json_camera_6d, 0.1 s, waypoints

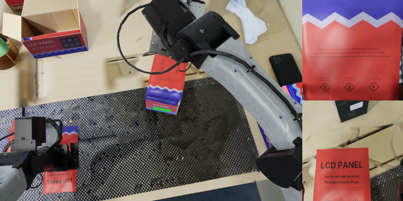R 77 -148 648, 9 -26 96, 98 21 -4, 97. L -263 158 722, -2 13 99, 100 -7 3, 97. Camera 747, 0 -38 -93
{"right": {"position": [0.077, -0.148, 0.648], "rotation": [0.188, -0.942, -0.277, 0.978, 0.206, -0.037], "gripper": 0.097}, "left": {"position": [-0.263, 0.158, 0.722], "rotation": [-0.076, -0.989, 0.130, 0.997, -0.073, 0.026], "gripper": 0.097}}

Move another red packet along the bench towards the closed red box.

{"right": {"position": [0.076, -0.153, 0.622], "rotation": [0.207, -0.926, -0.315, 0.975, 0.220, -0.006], "gripper": 0.098}, "left": {"position": [-0.263, 0.159, 0.725], "rotation": [-0.075, -0.988, 0.134, 0.997, -0.072, 0.029], "gripper": 0.098}}
